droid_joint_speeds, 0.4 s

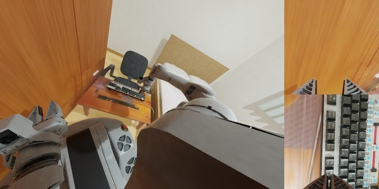R joints -79 -83 17 -104 7 -52 62, 377 -554 114, 13 -8 -99, 74 -65 15, 3. L joints 122 -3 40 -155 15 14 18, 341 67 286, 93 -2 -36, 10 -95 30, 35. Base. Head -43 54. Camera 42 -22 687, 37 -64 -67, -56 -73 39

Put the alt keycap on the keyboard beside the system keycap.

[-0.60, 0.33, 0.30, -0.82, -0.19, -0.61, -0.21, 1.00, 0.00, 0.00, 0.00, 0.00, 0.00, 0.00, 0.00, 0.70, 0.000, 0.000, 0.000, 0.00, 0.00]
